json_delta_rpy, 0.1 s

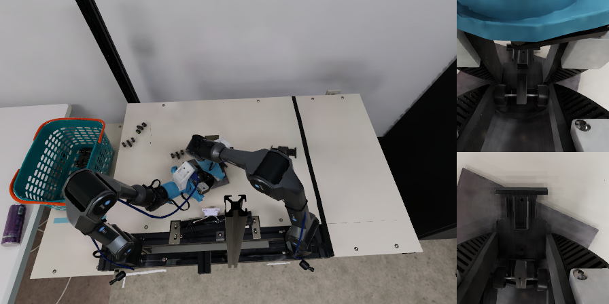R 269 -6 164, 17 -13 -98, -76 -64 -5, 49. L 245 22 172, 54 -67 -51, -77 -64 1, 50. Camera -172 -49 1061, 50 -2 -86, -5 -100 -1

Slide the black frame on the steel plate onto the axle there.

{"right": {"grip": 0.40}, "left": {"position": {"x": 0.3, "y": -0.3, "z": -2.0}, "grip": 0.42}}
